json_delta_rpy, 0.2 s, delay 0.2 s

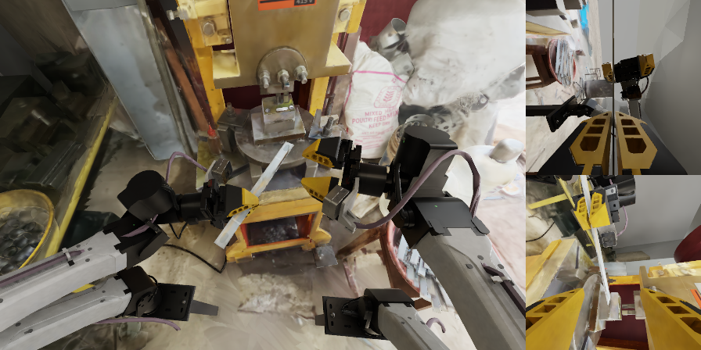R 229 -103 1004, 26 96 -13, 18 8 98, 70. L 169 4 970, 14 -99 2, -2 2 100, 3. Camera -26 -48 1353, 56 8 -82, 8 -100 -4

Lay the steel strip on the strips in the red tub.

{"right": {"position": {"x": -9.6, "y": 8.4, "z": -0.5}, "rotation": {"roll": -0.2, "pitch": -1.8, "yaw": 1.3}}, "left": {"position": {"x": -3.4, "y": 5.3, "z": 1.4}, "rotation": {"roll": -0.1, "pitch": -0.2, "yaw": -2.3}, "grip": 0.00}}
